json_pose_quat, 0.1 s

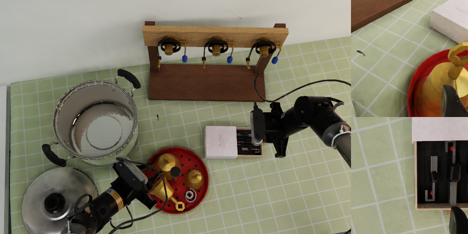R 322 -208 82, 4 24 -97, 99 -16 0, 14. L 274 104 95, 48 -71 -51, -83 -57 1, 24. Camera 95 74 987, 33 -5 -94, -15 -99 0
{"right": {"position": [0.322, -0.208, 0.082], "rotation": [0.080, -0.756, -0.643, -0.093], "gripper": 0.014}, "left": {"position": [0.274, 0.104, 0.095], "rotation": [0.234, 0.770, -0.403, 0.435], "gripper": 0.024}}

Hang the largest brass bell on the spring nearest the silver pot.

{"right": {"position": [0.323, -0.207, 0.080], "rotation": [0.079, -0.756, -0.643, -0.093], "gripper": 0.013}, "left": {"position": [0.273, 0.102, 0.095]}}
